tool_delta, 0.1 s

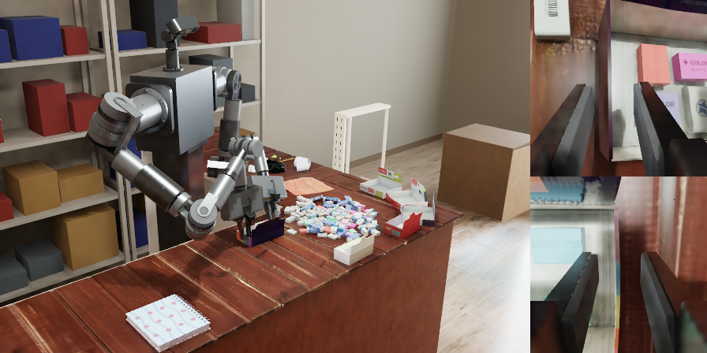R -67 825 1685, 9 99 -11, -77 0 -64, 20. L 28 820 1803, 22 79 -57, -75 -24 -62, 19. Camera 858, 0 34 94, 100 0 0

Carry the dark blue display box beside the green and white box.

R499500505499500500498 L495496506500500500501
